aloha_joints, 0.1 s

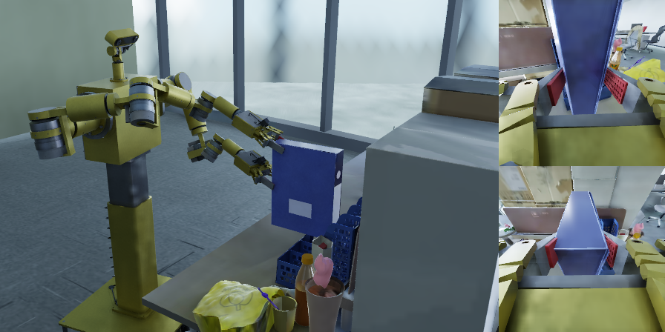R joints 8 110 149 59 45 -72 -71, 700 -46 402, 90 -15 -41, -16 -99 0, 49. L joints -116 -103 152 -83 36 49 -53, 678 -41 262, 86 -44 -25, -45 -89 0, 56. Torso joints 188. Base. Camera 1228 -1630 941, -36 87 -34, 92 38 0
[-2.028, -1.798, 2.647, -1.449, 0.631, 0.858, -0.928, 0.68, 0.142, 1.916, 2.592, 1.027, 0.787, -1.256, -1.240, 0.59, 0.188, 0.000, 0.000, 0.000]

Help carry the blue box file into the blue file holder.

[-2.028, -1.798, 2.647, -1.449, 0.631, 0.858, -0.928, 0.60, 0.142, 1.916, 2.592, 1.027, 0.787, -1.256, -1.240, 0.42, 0.188, 0.010, -0.002, 0.000]
